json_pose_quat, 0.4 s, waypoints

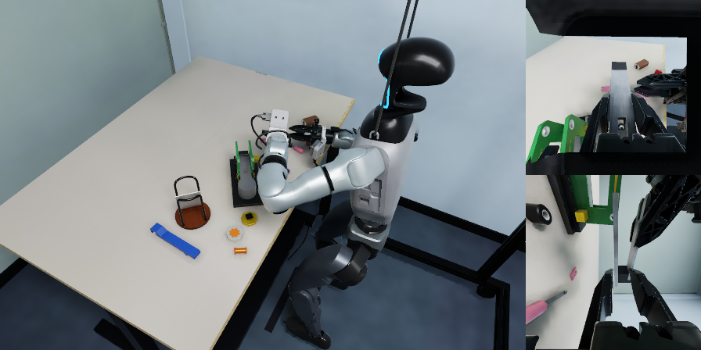R 278 -95 114, 92 40 5, -8 4 100, 23. L 301 -42 139, 40 -81 -42, -91 -41 -8, 30. Camera -94 711 843, 35 -59 -73, -86 -52 1
{"right": {"position": [0.278, -0.095, 0.114], "rotation": [0.417, 0.357, 0.588, 0.594], "gripper": 0.023}, "left": {"position": [0.301, -0.042, 0.139], "rotation": [0.266, 0.696, -0.473, 0.470], "gripper": 0.030}}

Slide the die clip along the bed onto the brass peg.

{"right": {"position": [0.284, -0.084, 0.113], "rotation": [0.429, 0.342, 0.587, 0.595], "gripper": 0.022}, "left": {"position": [0.298, -0.041, 0.145], "rotation": [0.269, 0.685, -0.476, 0.482], "gripper": 0.000}}
